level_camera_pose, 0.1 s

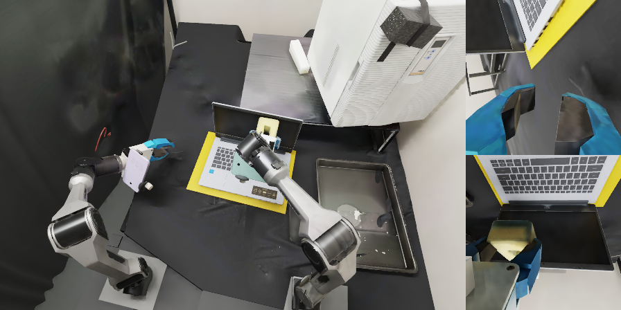R 116 757 540, 16 78 60, -97 1 25, 59. L -234 879 580, 65 54 54, -41 84 -35, 28. Camera 969, 1 85 53, 100 -1 0
R529689385516578560403501525059 L442720395565554554459584465028

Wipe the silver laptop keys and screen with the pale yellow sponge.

R530689388515578561403499525018 L441720395565554554459584465028
